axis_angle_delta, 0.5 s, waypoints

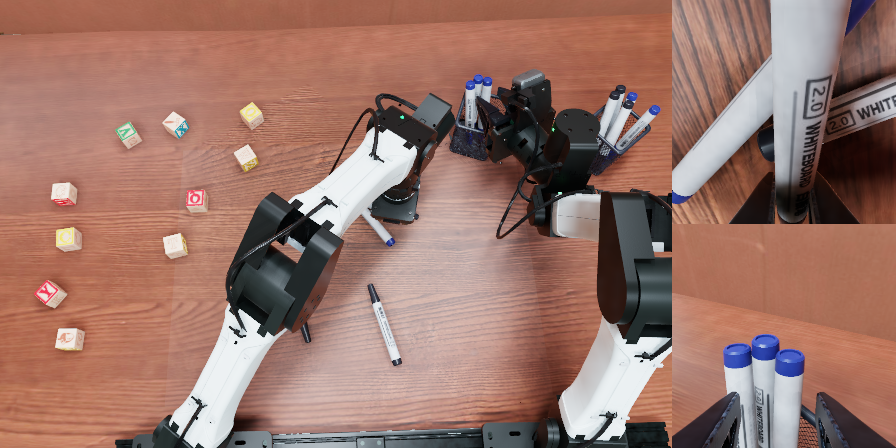R 519 -208 115, 89 37 -25, 39 -92 0, 36. L 377 -50 23, 0 -3 -100, 97 -22 0, 14. Camera 29 32 896, 35 2 -94, -3 -100 -3

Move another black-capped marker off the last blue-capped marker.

right position: -2.0 -1.0 5.2; rotation: -0.75 -0.54 -0.38 0.2; gripper: 3.6
left position: 0.6 -0.5 4.2; rotation: 0.25 0.62 -0.74 0.3; gripper: 1.0
